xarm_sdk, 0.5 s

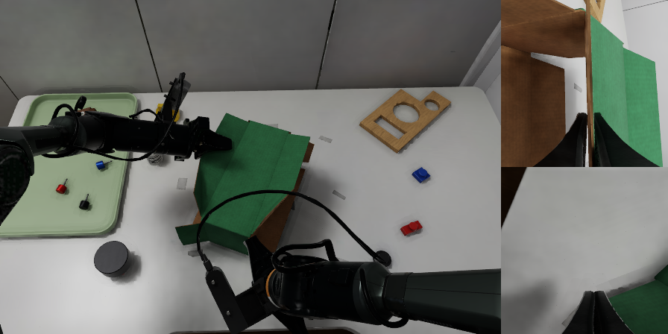R 152 -29 60, 21 16 -96, 85 46 27, 0. L 403 36 134, 15 -91 -39, -19 -41 89, 2. Camera -1 -2 698, 53 -1 -85, -2 -100 0
right.set_servo_cartesian([152.2, -29.5, 59.6, 164.5, -2.4, 118.9])
right.set_gripper_position(0)
left.set_servo_cartesian([403.1, 35.8, 134.3, 113.5, -13.8, 3.5])
left.set_gripper_position(21)

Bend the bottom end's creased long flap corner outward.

right.set_servo_cartesian([173.0, -48.3, 127.7, 165.8, -43.3, 79.0])
right.set_gripper_position(5)
left.set_servo_cartesian([403.2, 35.9, 134.2, 113.5, -13.8, 3.5])
left.set_gripper_position(0)
